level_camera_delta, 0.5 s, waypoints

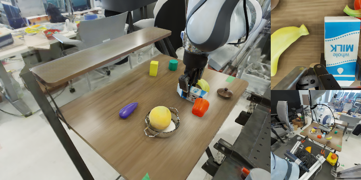R 191 376 518, 0 100 0, -68 0 -73, 37. Camera 402, 0 58 82, 100 1 0

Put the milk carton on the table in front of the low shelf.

R423450529500499500463
